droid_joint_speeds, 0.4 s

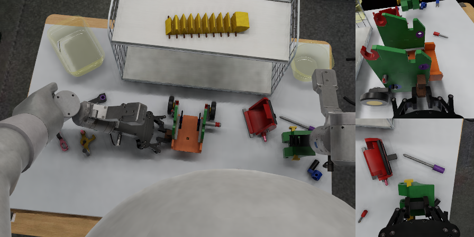R joints 36 52 -70 -98 107 37 -49, 386 -220 88, 26 4 -97, 11 -99 -2, 24. L joints -46 21 115 -25 -65 -47 -53, 380 96 32, 0 -87 -49, -100 3 -4, 16. Camera 96 34 1021, 32 4 -95, 11 -99 0

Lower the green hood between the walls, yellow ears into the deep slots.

[0.27, 0.01, 0.05, -0.34, 0.22, 0.44, -0.21, 0.87, 0.00, 0.00, 0.00, 0.00, 0.00, 0.00, 0.00, 0.99]
